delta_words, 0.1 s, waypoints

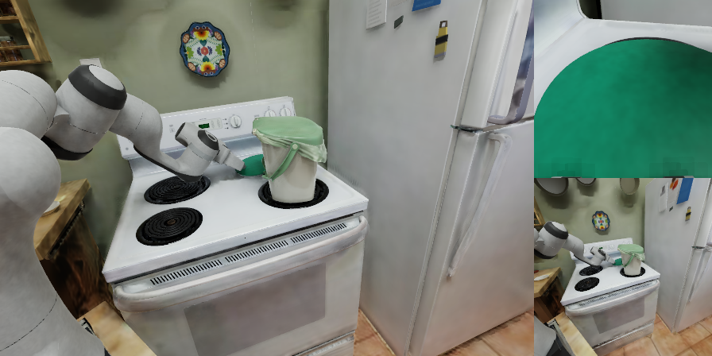R -150 407 1021, 63 67 38, 51 1 -86, 41. Camera 438, -4 43 90, 100 9 0

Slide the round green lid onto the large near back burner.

R left 30 down 5 near 25 tipnear 1 cw 1 tipleft 1 close 1
